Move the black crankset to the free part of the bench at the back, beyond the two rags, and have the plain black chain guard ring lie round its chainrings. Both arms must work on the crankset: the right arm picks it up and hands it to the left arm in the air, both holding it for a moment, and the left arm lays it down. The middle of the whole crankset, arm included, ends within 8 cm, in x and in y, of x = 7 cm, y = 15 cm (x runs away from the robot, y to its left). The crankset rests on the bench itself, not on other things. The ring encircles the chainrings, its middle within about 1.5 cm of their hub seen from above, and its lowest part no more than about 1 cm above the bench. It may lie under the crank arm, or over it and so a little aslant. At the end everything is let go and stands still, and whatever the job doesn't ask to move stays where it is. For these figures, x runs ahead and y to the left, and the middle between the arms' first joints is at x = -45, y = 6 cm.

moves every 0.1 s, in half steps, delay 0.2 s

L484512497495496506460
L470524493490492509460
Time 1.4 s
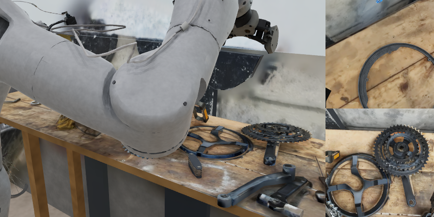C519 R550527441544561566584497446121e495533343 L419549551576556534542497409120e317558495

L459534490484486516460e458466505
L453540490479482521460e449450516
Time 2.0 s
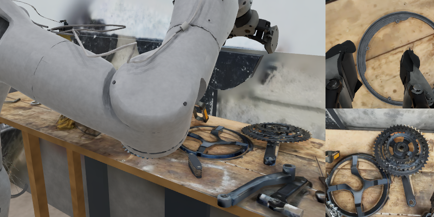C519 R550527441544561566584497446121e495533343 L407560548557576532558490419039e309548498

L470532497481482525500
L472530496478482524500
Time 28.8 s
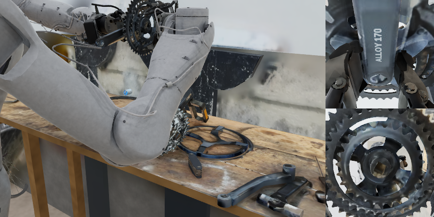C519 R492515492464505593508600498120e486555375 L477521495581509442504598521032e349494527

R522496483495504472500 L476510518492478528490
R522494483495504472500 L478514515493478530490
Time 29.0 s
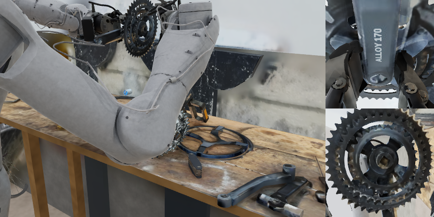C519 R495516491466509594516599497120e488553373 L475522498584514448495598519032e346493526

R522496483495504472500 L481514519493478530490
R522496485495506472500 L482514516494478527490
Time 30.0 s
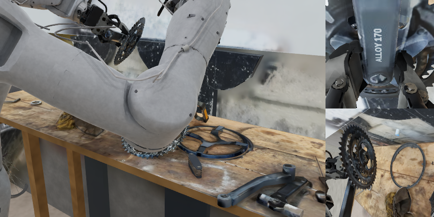C519 R510515482485529595558580485120e495541363 L468531507581556481442580489032e339486524

L494520514495478529490
L496520514495478529490
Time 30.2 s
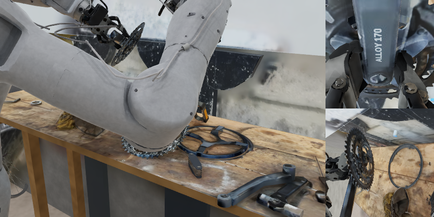C519 R509515482485529595558580485120e495540363 L467534508576564486435573481032e341484524

L496522514494480527490
L495528516495480529490e541486496
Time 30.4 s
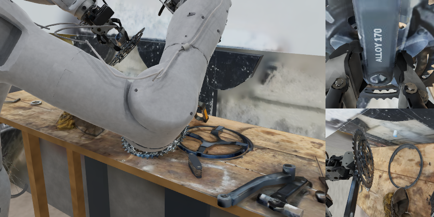C519 R509515482485529595558580485120e495540363 L466536509569571490429565473032e345482523

L495530516495478529490
L498530513494478527490
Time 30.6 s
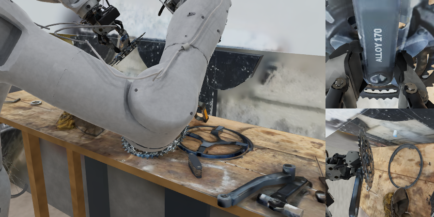C519 R509515482485529595558580485120e495540363 L465538511562578494425556465032e349480523

L496534514495478529490
L495534518495478531490
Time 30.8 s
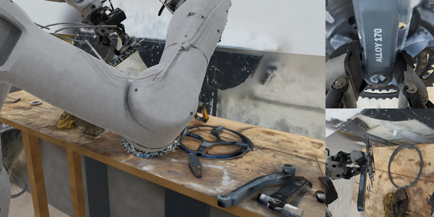C519 R509515482485529595558580485120e495540363 L465541512554584496423547457032e354479522

L497534518495478529490
L497536518495478529490
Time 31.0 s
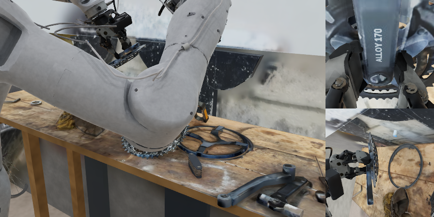C519 R509515482485529595558580485120e495540363 L465545513544590498423537449032e360477520

L497540518495478529490
L497548518495478531490
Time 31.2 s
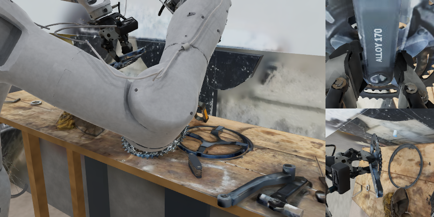C519 R509515482485529595558580485120e495540363 L464548514535594499424528441032e366475518

L495552518495478531490
L495556518495478529490
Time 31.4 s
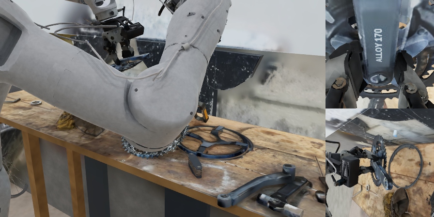C519 R509515482485529595558580485120e495540363 L464552516525597499427518434032e373475516

L495560518493478530490e568544483
L497570516495484525490e557552488
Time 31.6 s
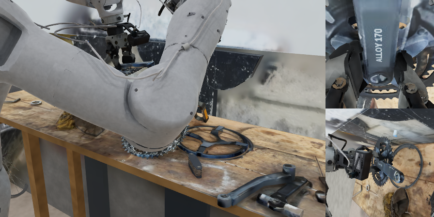C519 R509515482485529595558580485120e495540363 L464557517515599498432509427032e379478514

L499572511497490516490
L495562506497494511490
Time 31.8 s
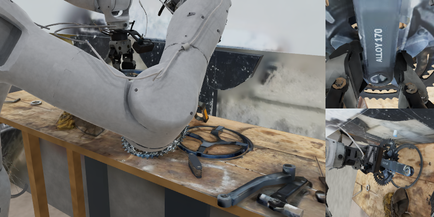C519 R509515482485529595558580485120e495540363 L464563519506600497437501423032e385482513

L496552508500498506490
L497544505
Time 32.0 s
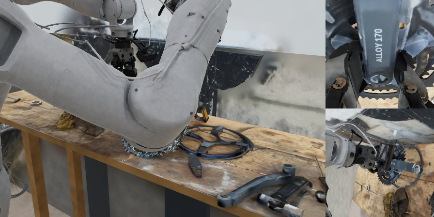C519 R509515482485529595558580485120e495540363 L464570519502600495439498421032e389487512

L497538503
L495532504
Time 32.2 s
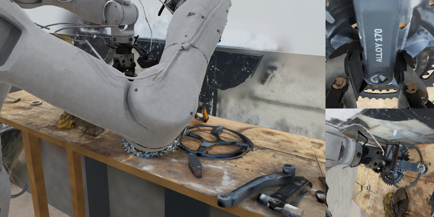C519 R509515482485529595558580485120e495540363 L464573519502600495439497421032e389488512

L497526503
L497522503
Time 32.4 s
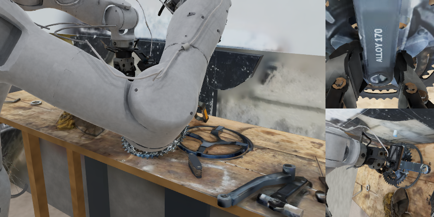C519 R509515482485529595558580485120e495540363 L464576519502600495439497421032e390490512

L497520503
L497518505
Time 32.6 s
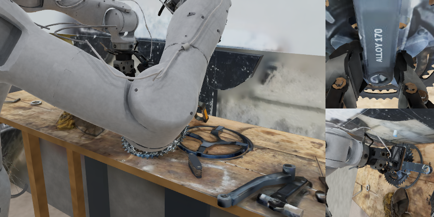C519 R509515482485529595558580485120e495540363 L464578519502600495439497421032e390490512

L497516503
L497516503
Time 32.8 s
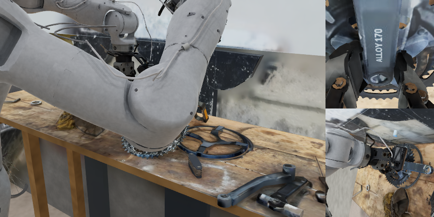C519 R509515482485529595558580485120e495540363 L464579520502600495439497420032e390491512

L497516503
L497512503
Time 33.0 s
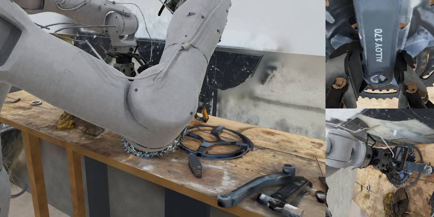C519 R509515482485529595558580485120e495540363 L464580520502600495439497420032e391492512

L497506503
L497504503
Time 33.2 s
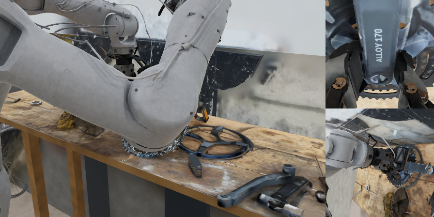C519 R509515482485529595558580485120e495540363 L464581520502600495439497420032e391492512

L499504503
hold
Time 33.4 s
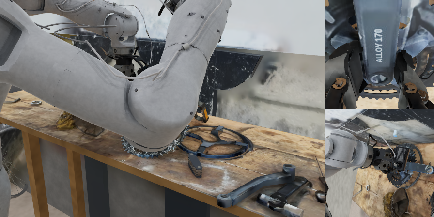C519 R509515482485529595558580485120e495540363 L464581520502600495439497421032e391492512

Le497508505
Le497508505
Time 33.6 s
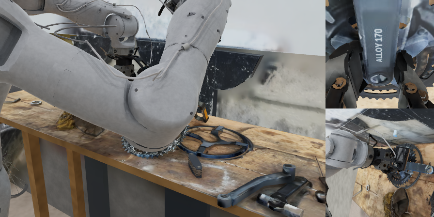C519 R509515482485529595558580485120e495540363 L464581520502600496439497421032e391493512

hold
hold
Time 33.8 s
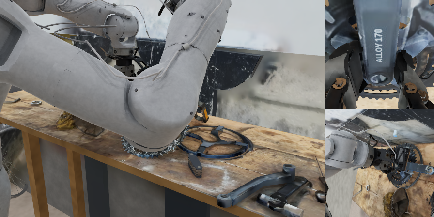C519 R509515482485529595558580485120e495540363 L464582520501600496439497421032e391493512

hold
L498504501
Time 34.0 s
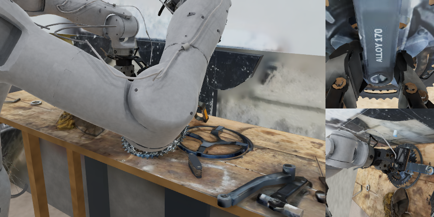C519 R509515482485529595558580485120e495540363 L464582520501600496439497421032e391493513

L497508499
L497510497
L497510497
L496512499
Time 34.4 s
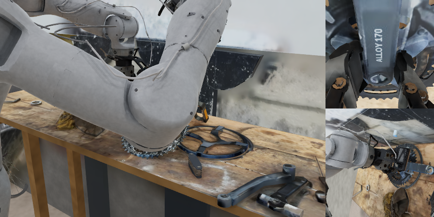C519 R509515482485529595558580485120e495540363 L464583520501600496439497421032e390494513

L496512499
L497510499
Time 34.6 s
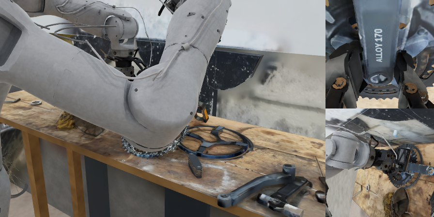C519 R509515482485529595558580485120e495540363 L464584520502600496439497421032e390494513

L497510499
L498512501
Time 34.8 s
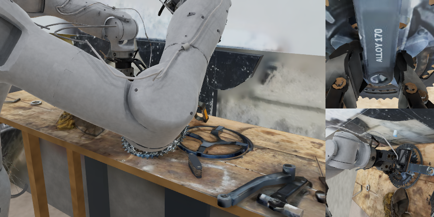C519 R509515482485529595558580485120e495540363 L463584520501600495439497421032e390494513

L498512501
L500512500
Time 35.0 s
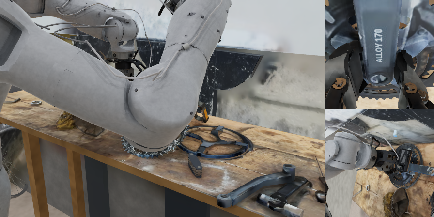C519 R509515482485529595558580485120e495540363 L463585520502600495439497421032e390495513

L499514498
L497518497
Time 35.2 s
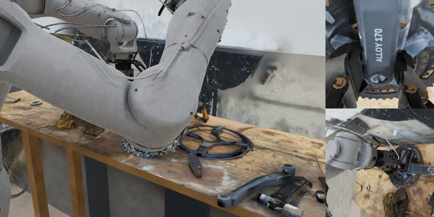C519 R509515482485529595558580485120e495540363 L464585520502600496439498421032e391495513

L494520495
L500500500500500500490
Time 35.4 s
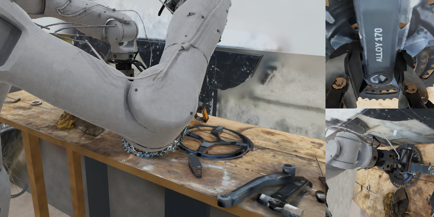C519 R509515482485529595558580485120e495540363 L464585520502600496439498421032e391495513

hold
hold
